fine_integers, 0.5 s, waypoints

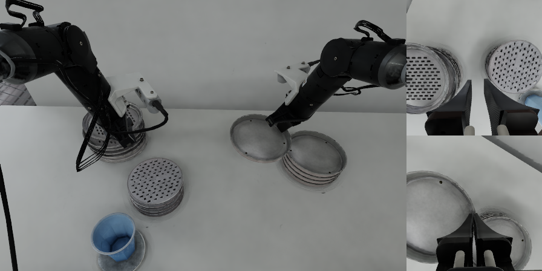R 449 -162 103, 27 15 -95, 51 -86 1, 2. L 385 200 123, 14 -21 -97, -84 -54 -1, 17. Camera 23 48 496, 70 -3 -71, -1 -100 3
44924,-16242,10296,-29202,-8100,-4705,227,38462,19975,12276,26391,-14400,3448,1728

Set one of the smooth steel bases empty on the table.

45983,-10698,7227,-28729,-9593,-4183,0,38465,19978,12275,26380,-14428,3451,1649
